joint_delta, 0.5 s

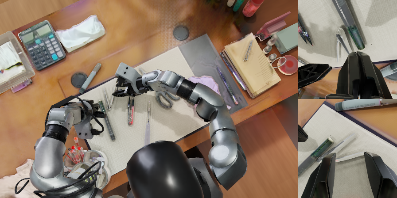R joints -64 -26 43 26 61 40 21, 345 27 40, 31 74 -60, 68 -61 -41, 34. L joints -109 56 -117 15 60 -42 7, 317 111 51, 17 -34 -92, 49 84 -22, 0. Camera 107 15 944, 18 -8 -98, -42 -91 0

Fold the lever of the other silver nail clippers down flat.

R500500500500500500500501 L522414498532575527562500
